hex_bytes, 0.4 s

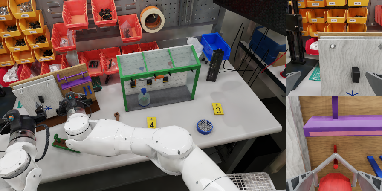R -342 652 608, -39 29 87, 91 2 41, 54. L -469 563 477, -40 16 90, 91 0 41, 82. Camera 774, -3 73 69, 100 3 0

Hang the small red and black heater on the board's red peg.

81A803888800800800D6F800800800800800800002
